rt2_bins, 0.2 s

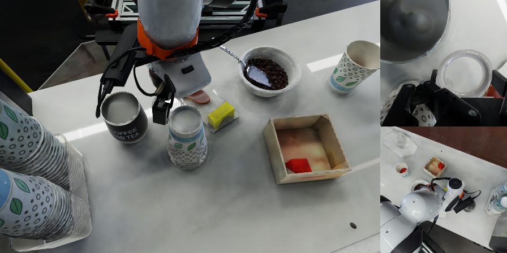R 437 -39 41, -2 -11 -99, -97 23 0, 77. Camera 745 21 532, -46 -1 -89, 0 100 -2

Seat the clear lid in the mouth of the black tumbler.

0 127 128 159 128 128 128 76
